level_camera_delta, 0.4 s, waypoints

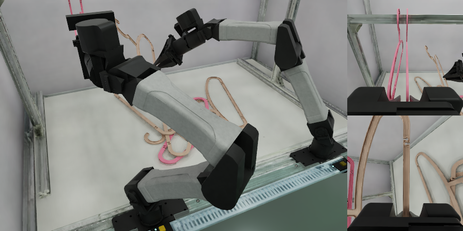R -65 422 916, -80 55 23, 58 80 11, 12. L -199 289 631, -37 9 92, 93 -1 37, 19. Camera 629, 0 58 82, 100 0 0

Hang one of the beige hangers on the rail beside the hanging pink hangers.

R485478487498496513488 L559544498509509486505
